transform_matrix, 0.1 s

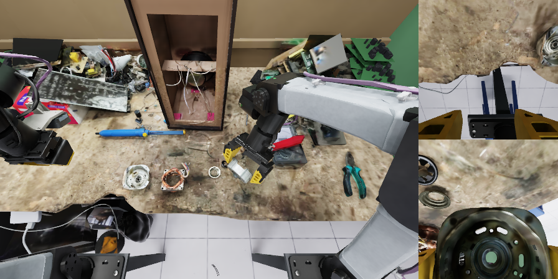R 242 -99 95, -40 33 -86, -70 -71 5, 75. L 228 356 181, -1 0 -100, 0 -100 0, 37. Camera 52 -8 556, 53 0 -85, 0 -100 0
right matrix: 0.593 -0.702 -0.395 0.242 -0.619 -0.711 0.334 -0.099 -0.515 0.047 -0.856 0.095; gripper: 0.075
left matrix: 1.000 0.003 -0.006 0.228 0.003 -1.000 -0.001 0.356 -0.006 0.001 -1.000 0.181; gripper: 0.037

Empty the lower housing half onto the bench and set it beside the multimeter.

right matrix: 0.770 -0.607 -0.198 0.246 -0.582 -0.795 0.171 -0.137 -0.261 -0.016 -0.965 0.096; gripper: 0.034
left matrix: 1.000 0.003 -0.007 0.228 0.003 -1.000 -0.002 0.356 -0.007 0.002 -1.000 0.181
